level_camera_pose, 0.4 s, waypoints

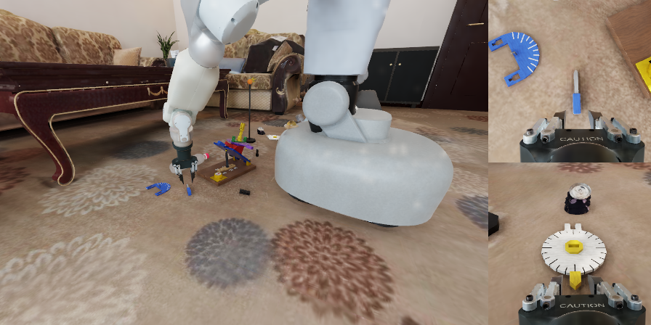R 285 461 1478, -51 57 64, 78 -1 63, 37. L -230 404 721, -8 97 25, 93 -2 38, 33. Camera 474, 0 41 91, 100 0 0
R571615619449557564578499563037 L442601430492597525593498538033

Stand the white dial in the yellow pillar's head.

R571615620448557564578500563000 L443601430492597525593498537034
